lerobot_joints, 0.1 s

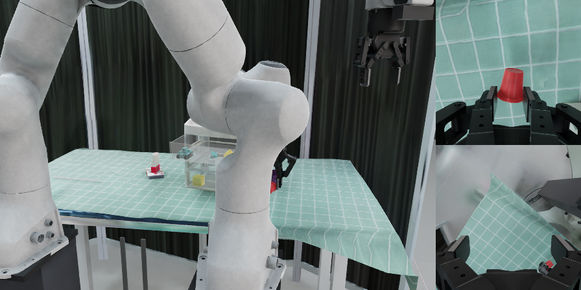R joints -30 -41 -18 -142 -13 102 56, 203 -528 373, -1 -1 -100, -61 79 0, 85. L joints -61 26 -1 -116 14 147 71, 302 -293 82, 15 -2 -99, 17 99 1, 27. Camera -732 -339 468, 95 18 -26, 19 -98 0
{"right_j1.pos": -30.2, "right_j2.pos": -41.4, "right_j3.pos": -18.2, "right_j4.pos": -142.4, "right_j5.pos": -13.1, "right_j6.pos": 101.8, "right_j7.pos": 56.3, "right_grip.pos": 100, "left_j1.pos": -61.4, "left_j2.pos": 26.4, "left_j3.pos": -1.0, "left_j4.pos": -116.5, "left_j5.pos": 13.6, "left_j6.pos": 147.3, "left_j7.pos": 71.4, "left_grip.pos": 32}

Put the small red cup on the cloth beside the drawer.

{"right_j1.pos": -30.2, "right_j2.pos": -41.4, "right_j3.pos": -18.2, "right_j4.pos": -142.4, "right_j5.pos": -13.1, "right_j6.pos": 101.8, "right_j7.pos": 56.3, "right_grip.pos": 100, "left_j1.pos": -62.9, "left_j2.pos": 32.4, "left_j3.pos": 1.2, "left_j4.pos": -113.2, "left_j5.pos": 16.7, "left_j6.pos": 151.5, "left_j7.pos": 69.2, "left_grip.pos": 20}
